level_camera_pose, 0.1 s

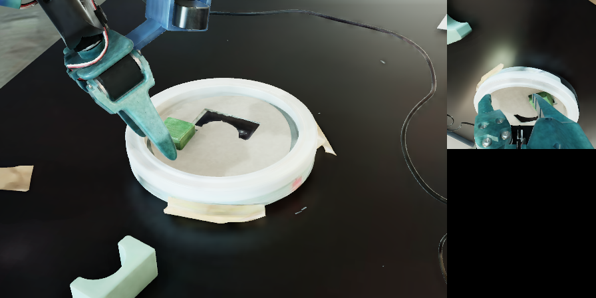R -70 317 450, 35 93 7, -55 14 83, 50. Camera 373, -1 60 80, 100 2 0
R482579362535593507445514583050

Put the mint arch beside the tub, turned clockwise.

R482579347520598498429516569050
